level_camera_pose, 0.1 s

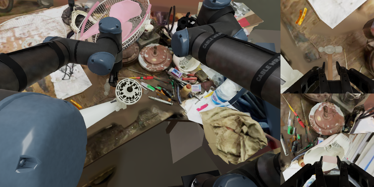R 279 575 572, 8 97 21, 46 -23 86, 46. L -76 677 461, 0 100 -4, 9 4 100, 38. Camera 746, 6 86 51, 100 -7 0
R570644393508597521546477586046 L481669365500600496509504600038

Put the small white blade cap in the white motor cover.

R571659396508597521546477586005 L482680365500600493509507599038
